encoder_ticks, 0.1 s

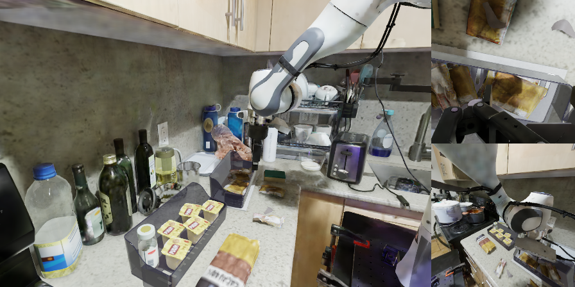R joints -29 12 9 -132 -3 146 -43, 511 -173 144, 4 -1 -100, -43 90 -3, 87. Camera 200 578 487, 52 -80 -31, -84 -55 1
1723,2179,2156,550,2011,3706,1557,87

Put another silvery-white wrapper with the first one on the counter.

1683,2323,2155,754,2015,3646,1407,88
